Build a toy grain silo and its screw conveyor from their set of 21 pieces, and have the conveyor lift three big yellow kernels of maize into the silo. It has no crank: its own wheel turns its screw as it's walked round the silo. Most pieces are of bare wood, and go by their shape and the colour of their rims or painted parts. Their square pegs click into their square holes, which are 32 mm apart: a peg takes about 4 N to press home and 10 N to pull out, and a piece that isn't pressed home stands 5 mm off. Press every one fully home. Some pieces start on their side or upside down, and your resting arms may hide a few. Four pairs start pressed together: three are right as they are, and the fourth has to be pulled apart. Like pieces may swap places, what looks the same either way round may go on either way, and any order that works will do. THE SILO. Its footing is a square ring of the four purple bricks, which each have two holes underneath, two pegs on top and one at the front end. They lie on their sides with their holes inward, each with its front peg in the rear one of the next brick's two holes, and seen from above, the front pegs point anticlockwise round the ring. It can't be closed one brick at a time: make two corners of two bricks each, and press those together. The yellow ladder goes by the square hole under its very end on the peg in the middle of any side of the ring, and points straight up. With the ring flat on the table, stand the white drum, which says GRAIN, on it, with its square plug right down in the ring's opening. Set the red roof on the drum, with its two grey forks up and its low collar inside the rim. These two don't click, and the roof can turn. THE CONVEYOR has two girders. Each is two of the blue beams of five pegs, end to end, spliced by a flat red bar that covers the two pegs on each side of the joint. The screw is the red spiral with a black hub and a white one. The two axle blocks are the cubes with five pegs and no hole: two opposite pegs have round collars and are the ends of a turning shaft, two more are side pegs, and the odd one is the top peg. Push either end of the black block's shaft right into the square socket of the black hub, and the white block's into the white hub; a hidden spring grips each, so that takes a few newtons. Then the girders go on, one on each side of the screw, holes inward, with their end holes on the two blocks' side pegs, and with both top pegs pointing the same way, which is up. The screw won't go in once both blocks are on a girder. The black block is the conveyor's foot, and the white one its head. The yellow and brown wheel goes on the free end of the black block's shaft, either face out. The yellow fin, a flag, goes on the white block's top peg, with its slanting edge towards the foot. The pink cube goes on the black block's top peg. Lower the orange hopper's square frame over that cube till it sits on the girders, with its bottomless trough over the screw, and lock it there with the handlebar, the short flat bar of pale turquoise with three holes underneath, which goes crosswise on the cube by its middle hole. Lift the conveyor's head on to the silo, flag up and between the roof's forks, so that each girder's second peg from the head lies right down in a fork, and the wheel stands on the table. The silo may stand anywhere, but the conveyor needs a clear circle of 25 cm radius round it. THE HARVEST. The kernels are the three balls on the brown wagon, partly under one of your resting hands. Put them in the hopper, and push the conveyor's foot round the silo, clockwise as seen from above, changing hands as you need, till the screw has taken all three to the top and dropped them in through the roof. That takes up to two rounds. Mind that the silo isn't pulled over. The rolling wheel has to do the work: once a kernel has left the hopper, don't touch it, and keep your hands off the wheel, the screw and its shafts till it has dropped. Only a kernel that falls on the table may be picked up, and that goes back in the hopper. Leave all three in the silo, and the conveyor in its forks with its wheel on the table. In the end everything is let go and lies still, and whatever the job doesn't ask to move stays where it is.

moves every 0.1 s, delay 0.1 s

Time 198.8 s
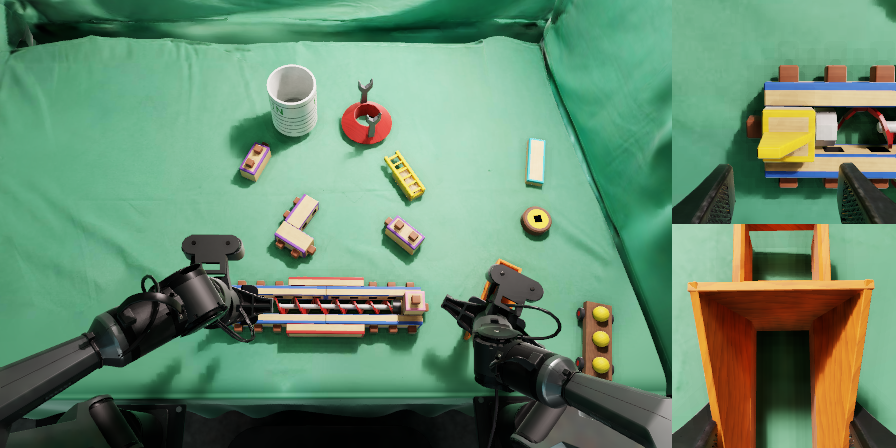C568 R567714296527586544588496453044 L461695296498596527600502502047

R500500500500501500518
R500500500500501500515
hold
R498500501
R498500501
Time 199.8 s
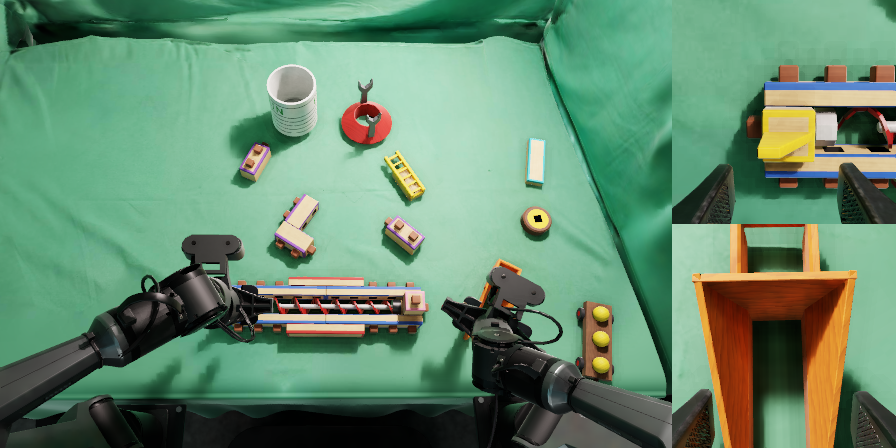C568 R565708293528586543587496451061 L461695296498596527600502502047

R471441520504500513500
R471439531503501514500
R480440543500500511500
R489442550497499509500
R511466550487496505500
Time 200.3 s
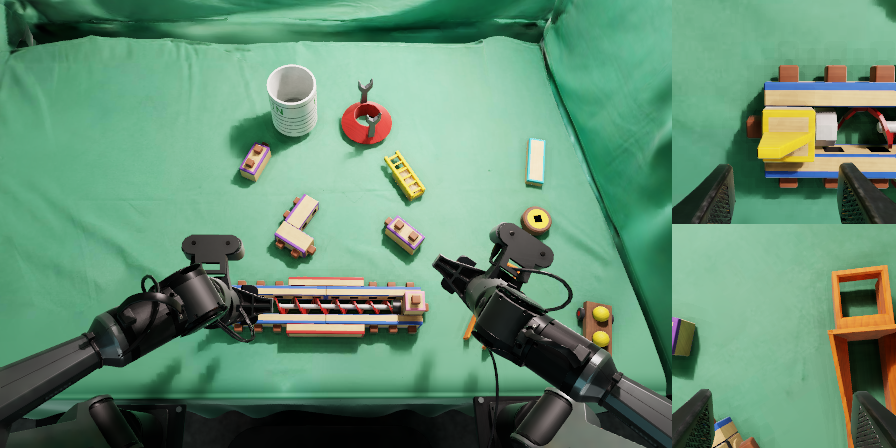C568 R554686304514588545584513448061 L461695296498596527600502502047

R528490548478493503500
R538523527471490505500
R539542509468489509500
R532550492470491512500
R526550485473493514500
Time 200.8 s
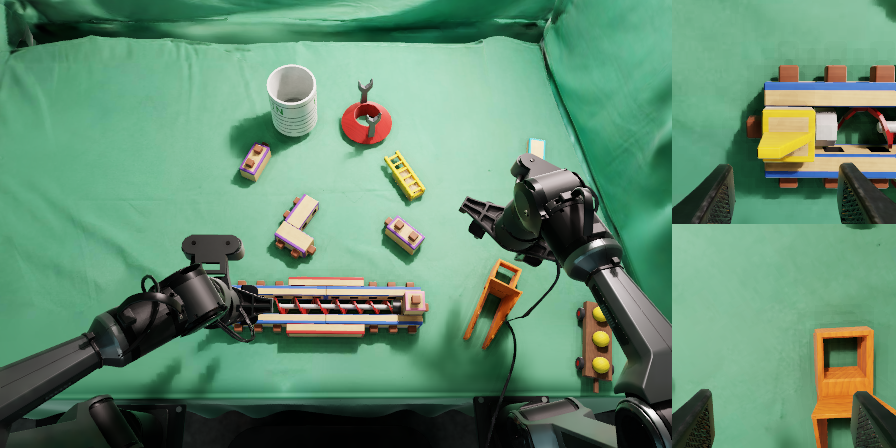C568 R567691316507599508587498451061 L461695296498596527600502502047

R517540484480495514500
R511533483483496512500
R505522487489498509500
R502515490493499506500
R501508495497499504500
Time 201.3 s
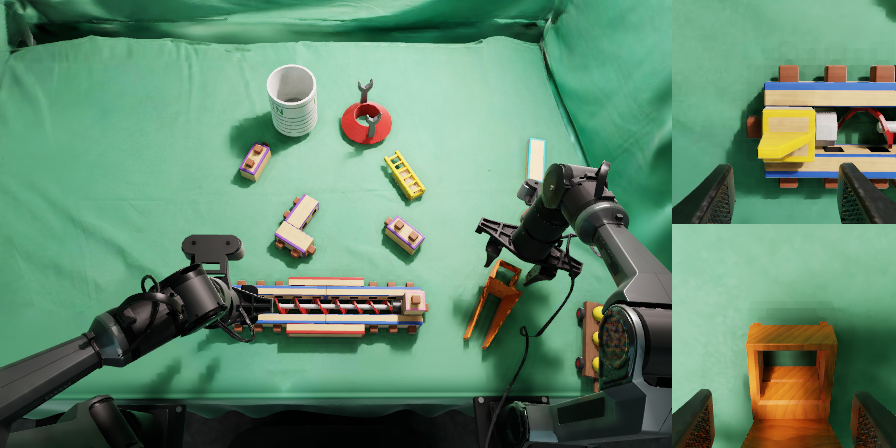C568 R573706308493598480590498456061 L461695296498596527600502502047

R501503498
hold
hold
hold
hold
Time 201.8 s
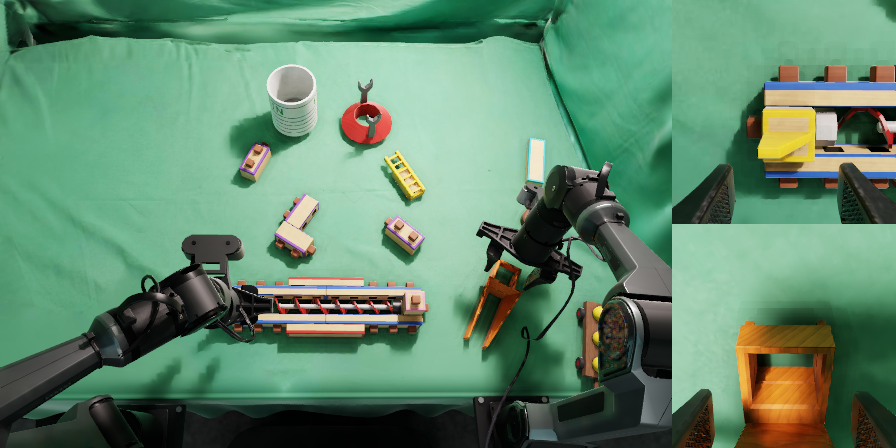C568 R573707307490597478590499456061 L461695296498596527600502502047

hold
hold
hold
hold
R499511497
R498522494
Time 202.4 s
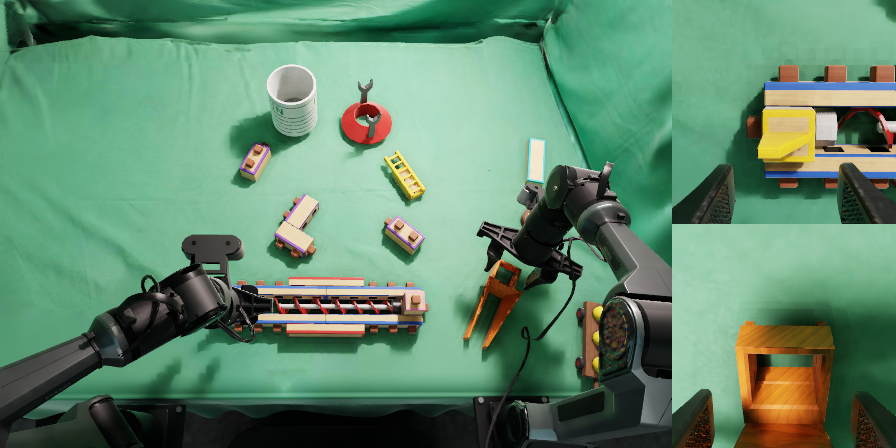C568 R573707307490597477590499457061 L461695296498596527600502502047

R497526495
R497525498
R498515501
R499508502
R499503503
